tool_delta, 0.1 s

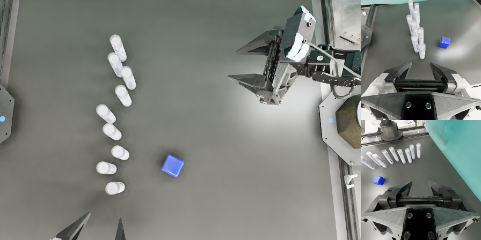R 144 540 237, -81 53 26, 31 0 95, 50. L -134 588 -85, 13 62 77, 98 2 -19, 56. Camera 677, 4 98 21, 100 -4 0

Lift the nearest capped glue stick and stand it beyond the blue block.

R510501499500503500499 L507503502505498493500
